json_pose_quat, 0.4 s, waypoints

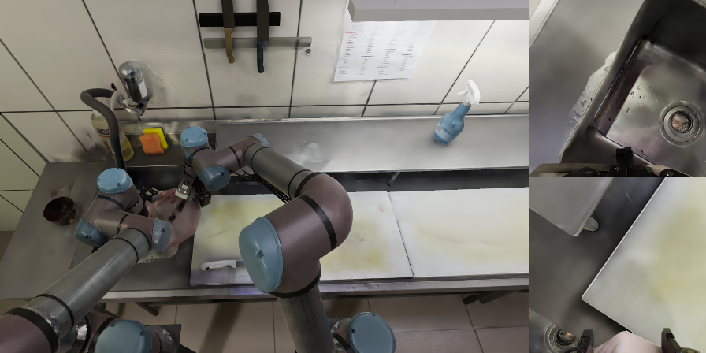R 481 186 280, -9 13 -99, -82 -57 0, 62. L 357 347 279, -1 2 -100, 88 47 0, 0. Camera -94 -32 1242, 57 -2 -82, -3 -100 0
{"right": {"position": [0.481, 0.186, 0.280], "rotation": [0.036, -0.882, 0.465, 0.070], "gripper": 0.062}, "left": {"position": [0.357, 0.347, 0.279], "rotation": [0.007, -0.515, -0.857, -0.007], "gripper": 0.000}}

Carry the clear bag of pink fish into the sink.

{"right": {"position": [0.479, 0.201, 0.280], "rotation": [0.038, -0.889, 0.451, 0.074], "gripper": 0.061}, "left": {"position": [0.358, 0.349, 0.282], "rotation": [-0.002, -0.505, -0.863, -0.007]}}
